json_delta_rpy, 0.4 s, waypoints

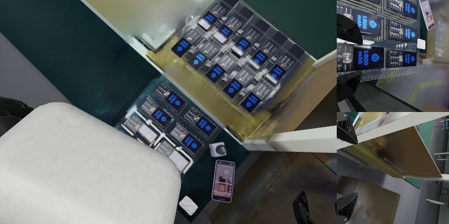R 386 -441 259, 76 32 -57, 41 -91 3, 92. L -13 88 88, 3 -71 -71, -100 -4 0, 55. Camera 183 -34 891, 13 12 -99, 69 -73 0

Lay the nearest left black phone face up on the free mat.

{"left": {"position": {"x": 63.4, "y": 132.5, "z": 28.6}, "rotation": {"roll": -7.5, "pitch": -8.5, "yaw": -18.9}, "grip": 0.44}}
